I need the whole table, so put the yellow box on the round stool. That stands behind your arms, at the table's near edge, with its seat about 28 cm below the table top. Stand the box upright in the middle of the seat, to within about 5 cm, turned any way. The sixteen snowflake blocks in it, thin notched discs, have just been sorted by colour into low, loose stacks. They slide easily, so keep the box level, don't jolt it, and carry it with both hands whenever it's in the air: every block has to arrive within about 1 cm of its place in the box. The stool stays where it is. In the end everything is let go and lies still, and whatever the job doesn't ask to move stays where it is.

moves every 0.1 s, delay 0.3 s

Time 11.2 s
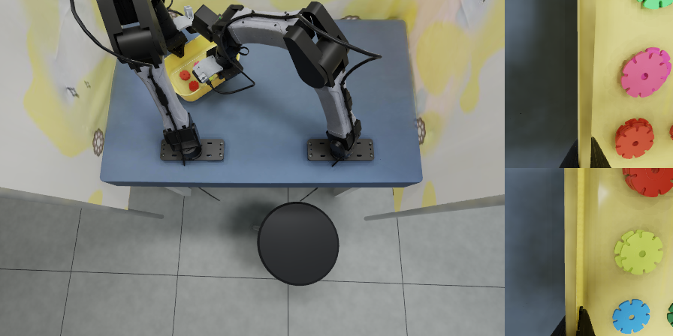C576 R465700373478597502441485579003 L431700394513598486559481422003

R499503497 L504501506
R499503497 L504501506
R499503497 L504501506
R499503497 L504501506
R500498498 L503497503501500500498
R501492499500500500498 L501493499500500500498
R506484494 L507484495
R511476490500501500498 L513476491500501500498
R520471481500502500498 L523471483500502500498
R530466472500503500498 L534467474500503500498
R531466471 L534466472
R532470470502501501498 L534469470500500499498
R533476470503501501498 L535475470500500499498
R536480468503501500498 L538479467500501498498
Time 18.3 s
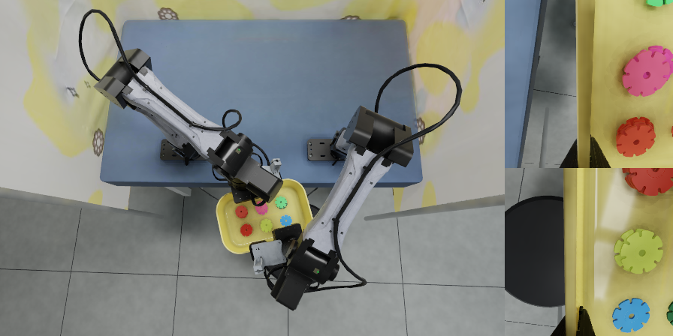C576 R509690245481597513476483596003 L486690278503599484524484404003

R501490500 L509490497499500496498
R504491498501501502498 L512491495499501496498
R510494491501503502498 L521494490499503496498
R515496486501505502498 L528496487499504496498
R521500481501507502498 L536500483499506496498
R524502479501508502498 L540502480498508496498
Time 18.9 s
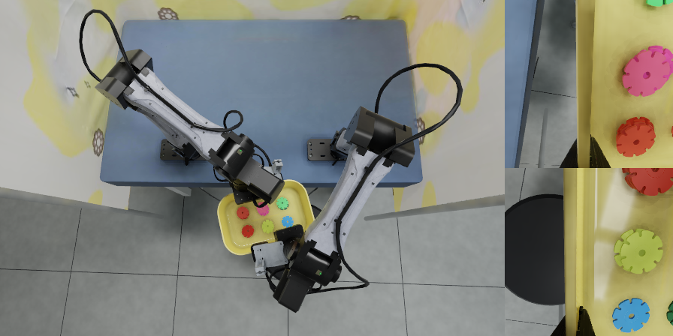C576 R510690243481597513476483596003 L487689277503599484524483404003

R520501483500508502498 L535501484498508495498
R520503484500508502498 L535504484498508495498
R520506483500508502498 L536507484498509496498
R523510479500510502498 L540511480498510496498
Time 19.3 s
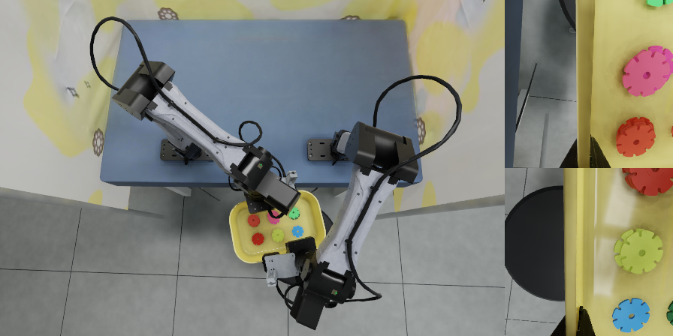C576 R517693236482597515481482597003 L496693271502599484519484403003

R515505486500508502498 L531506485497508496498
R512509488500508502498 L527510487497508496498
R510513489500507503498 L525515488497508497498
R513519486500508503498 L529521485497508497498
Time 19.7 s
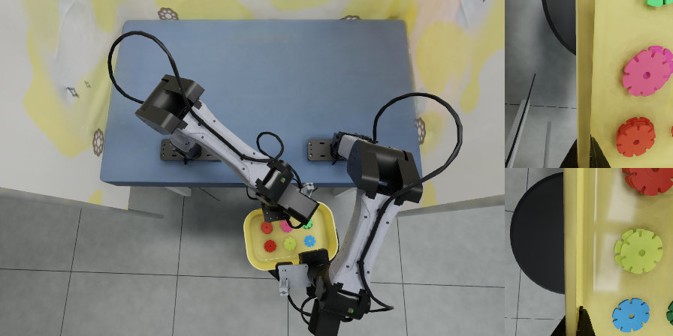C576 R525698230483597516487482597003 L506698266501599485513485402003

R513526487499507503498 L527528485497507497498
R509529490499507503498 L523531487496507497498
R507531492499506503498 L521534489496507497498
R503521496500505503498 L515522493497506497498
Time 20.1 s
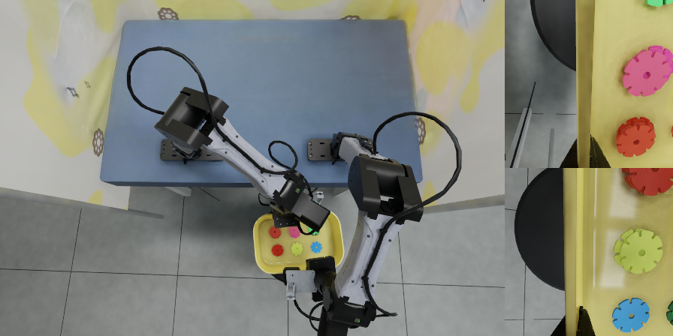C576 R530706226484597517492481598003 L512706262501599485509485402003

R502524499500504504498 L513525495497505497498
R501528500500504503498 L512528496498504497498
R502537500500504503498 L512538495498504498498
R499529502501504503498 L510529497498504497498
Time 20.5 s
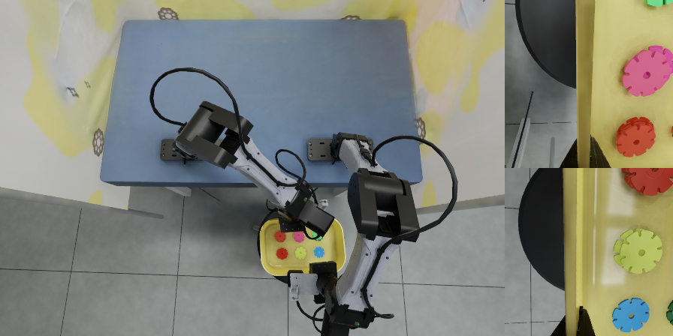C576 R533717222485597517495482598003 L516717259501599484505484401003

R498529503501504503498 L508530498498504497498
R497531503500503503498 L506532498498504497498
R497539503500503503498 L507540497498504497498
R497530504500503503498 L506531498498503497498
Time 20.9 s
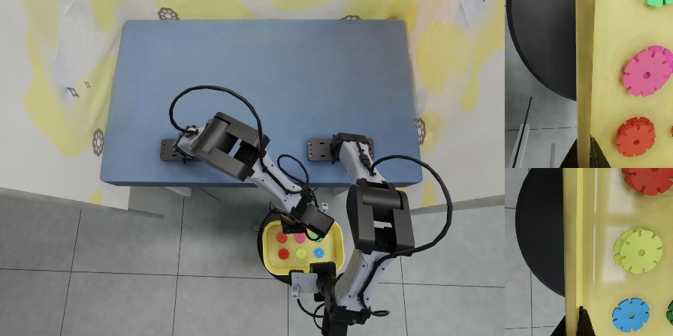C576 R534727221485597517496482598003 L518727259500599484504484401003

R497530504500503503498 L506531498497503497498
R496531504500503503498 L506532498497503497498
R496539503500503503498 L506541498497503497498
R496530504501503503498 L505530498498504497498
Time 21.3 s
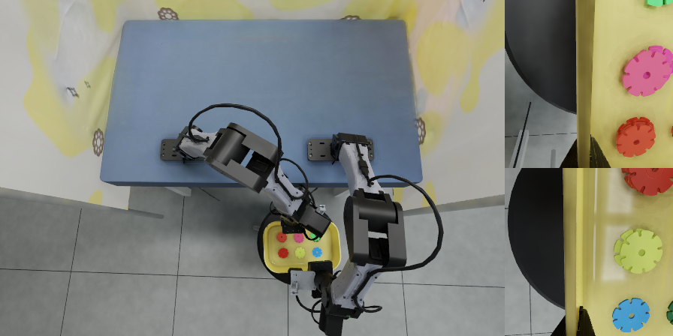C576 R535739221485597517496482598003 L519738259500599484504484401003

R496529503501503503498 L505530497498504497498
R496528502500503503498 L506530496497504498498
R496532500499503503498 L507534495496504498498
R496530499499504503498 L507532494496504498498
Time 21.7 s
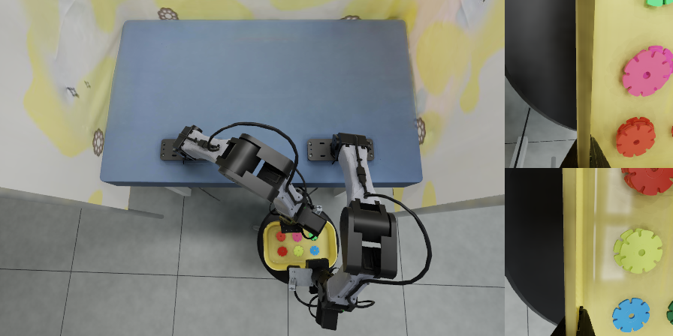C576 R535751222485597518496481598003 L519750259501599485504485401003

R496523498499504503498 L506525493496504497498
R496516497499504503498 L506519492496504497498
R496511497499504503498 L506514492496504497498
R496509497499504503498 L507512492496504497498
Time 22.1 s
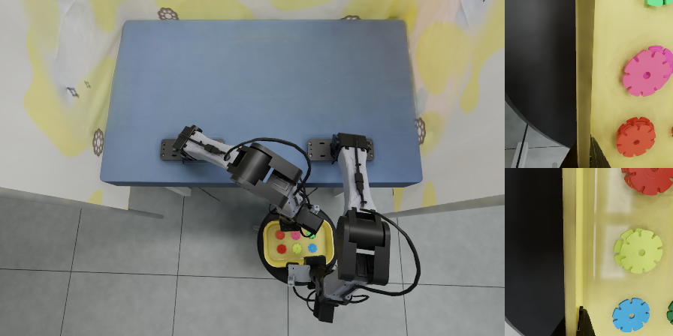C576 R535762223484597518496481598003 L519761260500599485505485401003

R496507497500504503498 L506510492496504497498
R496506497500504503498 L507509492496504497498
R496503497500504503498 L506506492496504497498
R496503497499504503498 L506506492496504498498
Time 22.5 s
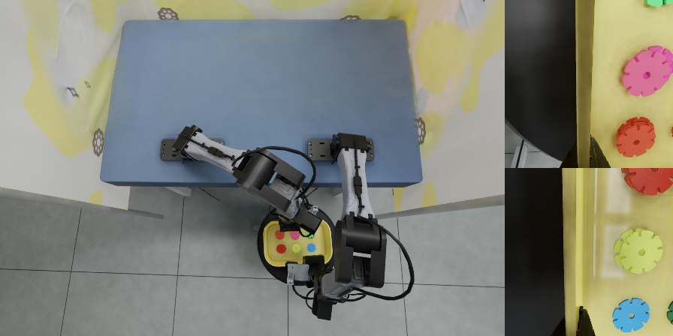C576 R535767223484597518496481598003 L519766260500599485505485401003

R496503498499504503498 L506506492497504498498
R496503498499504503498 L506506492497504498498
R496503498500503503498 L506506493497504498498
R496502499500503502498 L505504493497503498498
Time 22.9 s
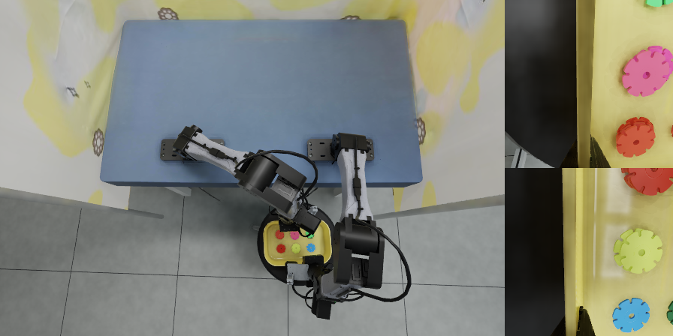C576 R535770223484597518496481598003 L519769260501599485505485401003

R495502500500503502498 L504504494497503498498
R496501500 L504504494497503498498
R496501500 L504504494497503498498
R496501501 L504503494497503498498
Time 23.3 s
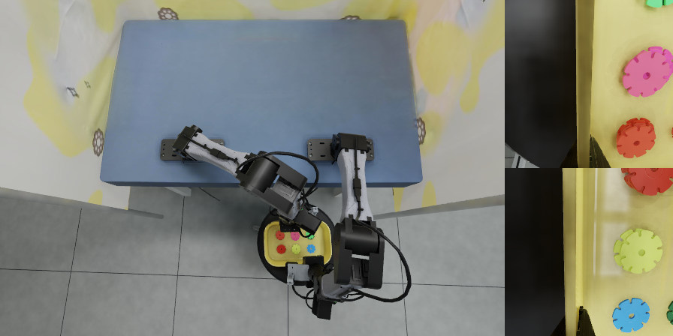C576 R535770222484597518497482598003 L519770260501599484504484401003

R496501501500502502498 L504503494497503498498
R496501501 L504504494497503498498
R496501501500502502498 L504504494497503498498
R495501501500502502498 L504503494497503498498
R496501501500502502498 L504503494497503498498
R496501501500502502498 L504503494497503498498
R496501500 L504503494497503498498
R496501501500502502498 L504503494497503498498
R496501501 L503504495497503498498
R495501501 L502503496498502499498
R495501501500502502524 L502503496498502499524
R496501501501502502524 L502503495498502499524
R495501501501502502518 L503502496498502498517
R492499501 L507498495498501497500
R490497500500502502500 L509496495498500497500
R490497500500502502500 L508496496499500497500
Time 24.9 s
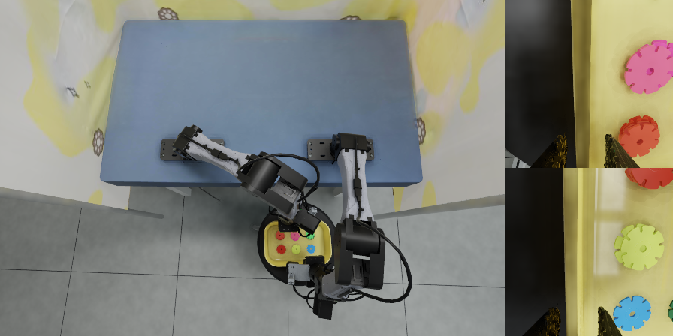C576 R536771222484597517497482598025 L518771260499599483502483401025

R490494500500502502519 L508494497499500497519
R490491500501502503519 L509491498499500497519
R489483498501502503522 L509483499499500497522
R489474497501502503512 L509475501499499496512
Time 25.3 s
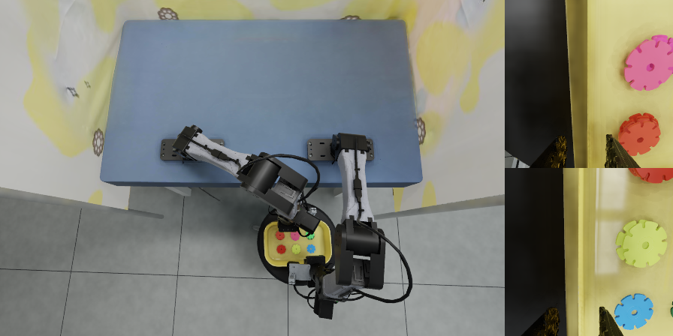C576 R537771222485597517497482598031 L518771260498598483501483402030

R489460494501502503507 L510460501499499496506
R489446491500502503500 L515445499499499495500
R489434486499501503500 L521434494498499494500
R489429485499501503500 L519433494498499494500
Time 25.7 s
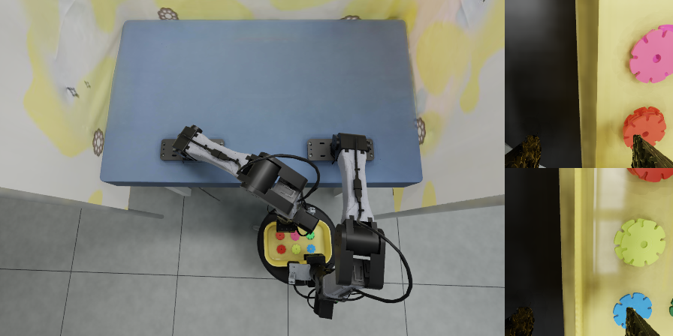C576 R537771223485597518498481598056 L515771261497599483501483401055

R490440493501501503500 L511446499500499496500
R490451498502501503500 L504459503
R490464501502501503500 L501473505
R490471500501501503500 L502480505
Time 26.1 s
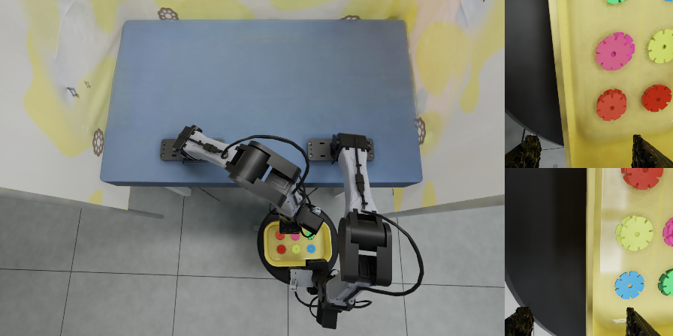C576 R536758219485597516498483599056 L519756258501598481500481402055

R489473497500501503500 L505482504
R489474496499501503500 L508482502500498497500
R489474495499501503500 L509481501500498497500
R489474494498501503500 L509481501500499497500
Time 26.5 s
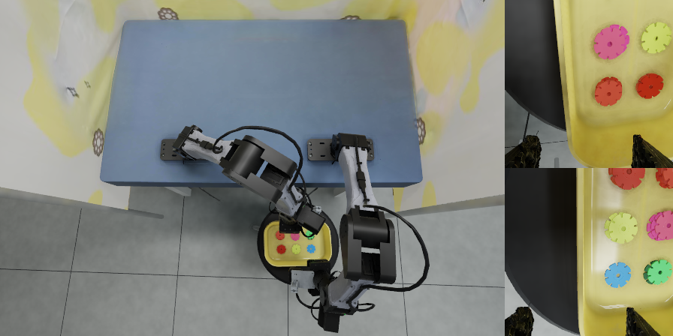C576 R537754220485597519498480598056 L518752259499598482500482402056

R489474494498501503500 L509481500500499497500
R489474494498501503500 L510481500499499496500
R489474494498501503500 L511481499499499496500
R489474494498501503500 L512481499499498496500
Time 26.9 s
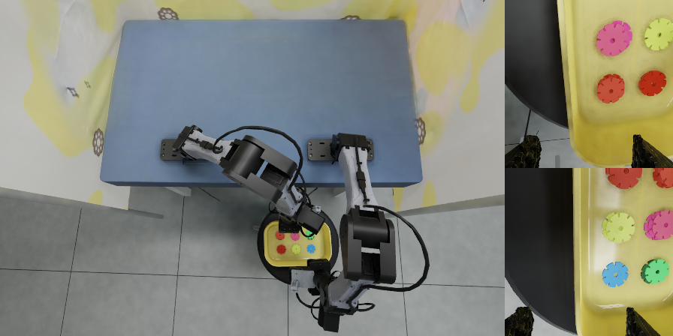C576 R537754220485597520498480598056 L517752260498598483500483402056

R489477494498501503500 L511481498499499496500
R491484496499501503500 L511481498499499496500
R492493500501501503500 L511481499499499496500
R492498502501501503500 L511481499499498496500
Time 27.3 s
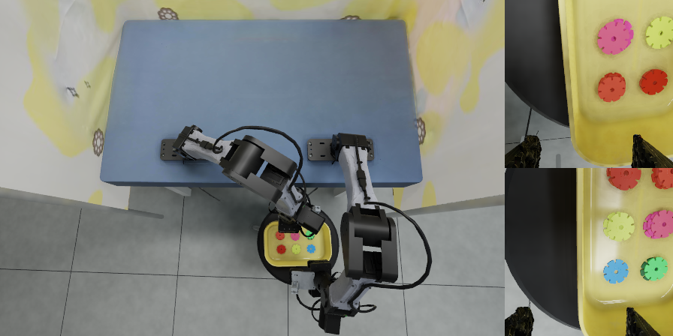C576 R537751219485597518498481598056 L517752260498598483500483401056

R492499501 L511481499499498496500
R492499500 L511481498499498496500
R492499500 L511481499499498496500
R492499500 L511481499499498496500
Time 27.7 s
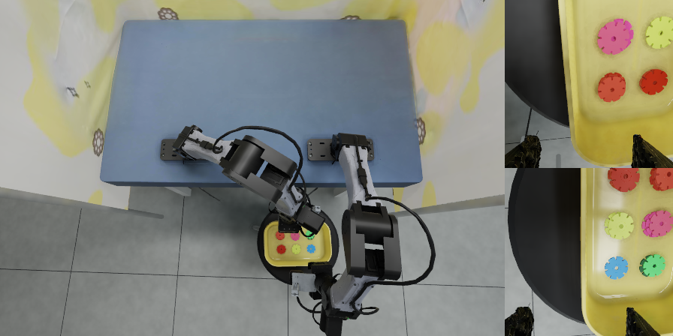C576 R537748218485597518498482598056 L517752260498598483500483401056

R492499500 L511481499499498496500
R492499500 L511481498499498496500
R493499500 L511481498499499496500
R494500500 L510483499499499496500
R496500500 L509485500499498496500
R498500499 L508486500500498497500
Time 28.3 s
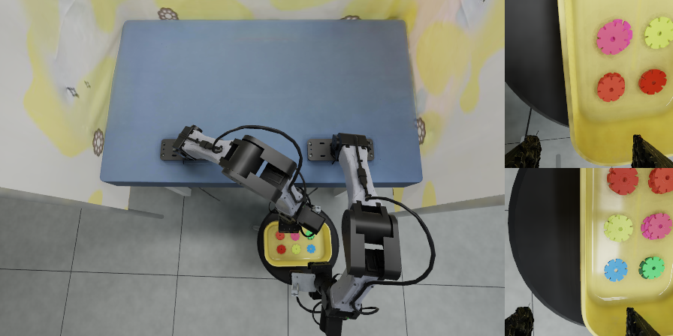C576 R536748218484597518498481598056 L517752260498598483500483402056

L508487500500499497500
L509486500499499497500
L509486499499498496500
L509486499499499496500
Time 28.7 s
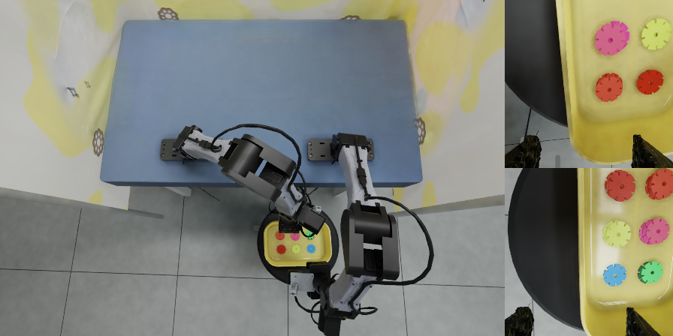C576 R535748218482597518499481598056 L517751260498598482500482402056

L509486499499499496500
L510486499499498496500
L510486499499498496500
L510486499499499496500
L510486499499499496500
L510486499499499496500
L510486499499498496500
L510486499499498496500
L509488499500499497500
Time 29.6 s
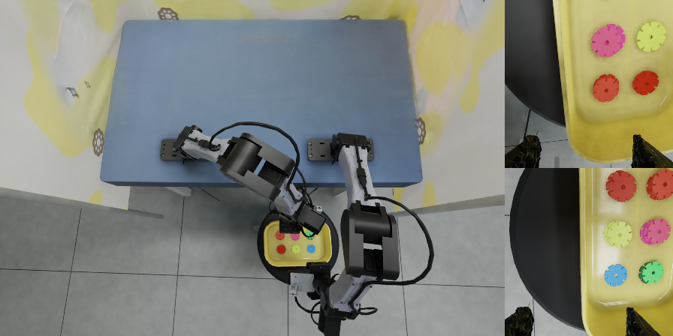C576 R535748218482597518499482598056 L518750259499598482500482402056

done
